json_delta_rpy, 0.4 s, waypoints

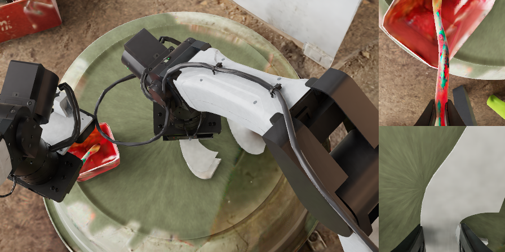R 291 1 221, 4 1 -100, -3 -100 -1, 31. L 207 204 285, 2 0 -100, -51 -86 -1, 9. Camera 1 -9 1043, 34 1 -94, -7 -100 -4

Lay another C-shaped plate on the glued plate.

{"right": {"position": {"x": -3.9, "y": -5.4, "z": -18.2}, "rotation": {"roll": -0.6, "pitch": 0.8, "yaw": 0.9}, "grip": 0.00}, "left": {"position": {"x": 0.0, "y": 0.0, "z": -0.1}, "grip": 0.07}}
